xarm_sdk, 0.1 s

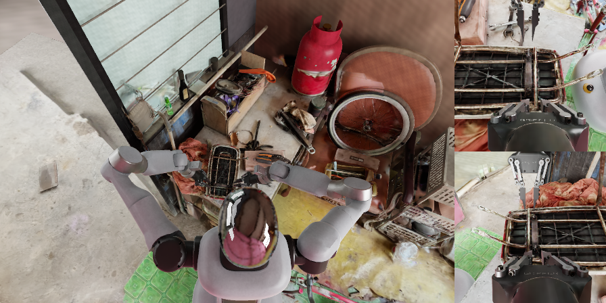R 453 11 93, 13 72 -69, 99 -12 6, 16. L 455 147 84, 0 -47 -88, -99 12 -6, 20. Camera -190 37 1441, 53 1 -84, -1 -100 -1
right.set_servo_cartesian([452.9, 11.1, 93.3, 175.3, -46.5, 86.6])
right.set_gripper_position(135)
left.set_servo_cartesian([455.4, 146.9, 83.9, -176.1, -27.7, -98.9])
left.set_gripper_position(169)

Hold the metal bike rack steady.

right.set_servo_cartesian([452.7, 11.8, 88.5, 175.2, -46.5, 86.4])
right.set_gripper_position(128)
left.set_servo_cartesian([455.3, 145.3, 81.0, -176.2, -27.9, -98.7])
left.set_gripper_position(168)
